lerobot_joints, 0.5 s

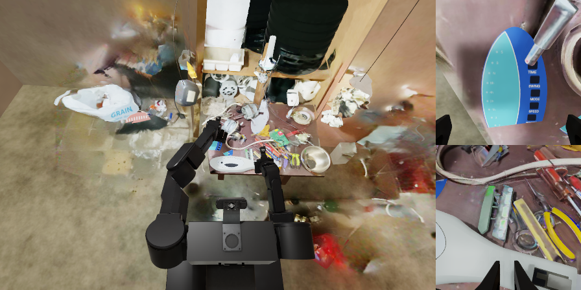R joints -10 9 5 -105 -14 5 69, 467 -186 83, 68 17 -71, 23 -97 -1, 11. L joints 62 0 -59 36 51 15 -77, 620 54 56, 11 -3 -99, -25 -97 0, 94. Camera -123 48 1233, 52 -1 -86, 0 -100 1
{"right_j1.pos": -10.2, "right_j2.pos": 9.3, "right_j3.pos": 4.8, "right_j4.pos": -104.6, "right_j5.pos": -13.6, "right_j6.pos": 4.5, "right_j7.pos": 69.2, "right_grip.pos": 11, "left_j1.pos": 62.3, "left_j2.pos": -0.2, "left_j3.pos": -58.6, "left_j4.pos": 35.8, "left_j5.pos": 51.3, "left_j6.pos": 14.9, "left_j7.pos": -76.7, "left_grip.pos": 94}

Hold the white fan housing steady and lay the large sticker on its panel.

{"right_j1.pos": -9.4, "right_j2.pos": 9.3, "right_j3.pos": 5.0, "right_j4.pos": -102.9, "right_j5.pos": -13.2, "right_j6.pos": 4.7, "right_j7.pos": 66.9, "right_grip.pos": 11, "left_j1.pos": 61.9, "left_j2.pos": 2.9, "left_j3.pos": -59.0, "left_j4.pos": 27.6, "left_j5.pos": 51.5, "left_j6.pos": 11.0, "left_j7.pos": -71.6, "left_grip.pos": 93}
